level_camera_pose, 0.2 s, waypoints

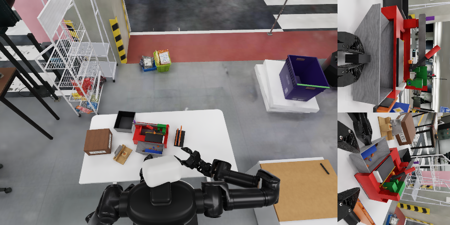R 64 1234 470, -66 42 62, 68 0 73, 69. L -146 1384 491, 14 18 97, 99 0 -14, 16. Camera 1424, 0 84 55, 100 0 0
R516808368434542562568500573069 L463846373514518597599500486016

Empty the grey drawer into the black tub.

R516808368434542562568500573070 L463845367514518597599500486000
